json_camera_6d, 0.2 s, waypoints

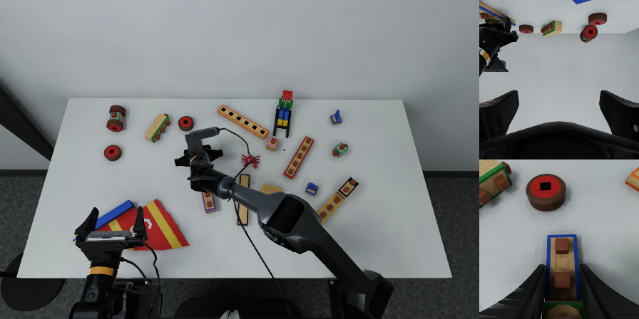R -135 -31 967, -18 -33 93, 97 -22 11, 31. L -290 128 714, -3 -79 61, -100 2 -3, 100. Camera 884, 1 -42 -91
{"right": {"position": [-0.135, -0.031, 0.967], "rotation": [-0.167, -0.919, -0.357, 0.969, -0.220, 0.114], "gripper": 0.031}, "left": {"position": [-0.290, 0.128, 0.714], "rotation": [-0.009, 0.614, 0.790, -0.999, 0.019, -0.026], "gripper": 0.100}}

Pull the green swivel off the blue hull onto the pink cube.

{"right": {"position": [-0.136, -0.031, 0.964], "rotation": [-0.168, -0.919, -0.357, 0.969, -0.221, 0.115], "gripper": 0.016}, "left": {"position": [-0.290, 0.128, 0.714], "rotation": [-0.008, 0.613, 0.790, -0.999, 0.019, -0.026], "gripper": 0.096}}
